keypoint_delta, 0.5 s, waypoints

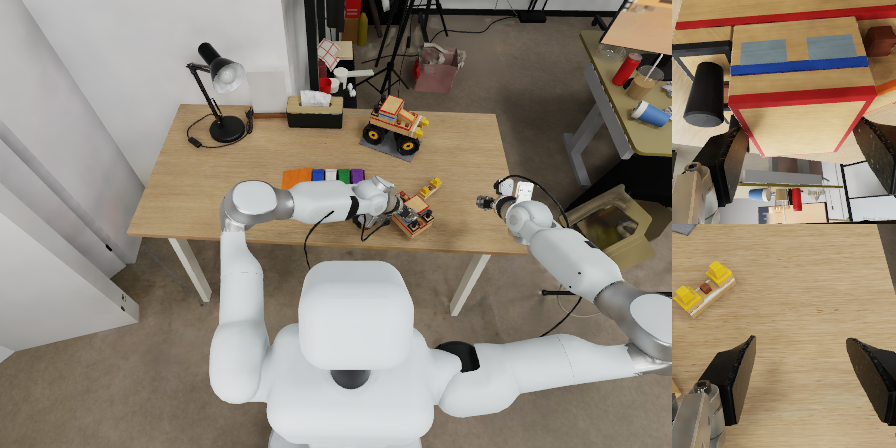R 476 997 744, 6 71 70, 100 0 -8, 61. L 250 1076 768, 57 71 41, -58 -1 81, 63. Camera 1177, 0 84 55, 100 1 0

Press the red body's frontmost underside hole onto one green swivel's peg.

R500500500496500500505500500 L514526489495500497490500525
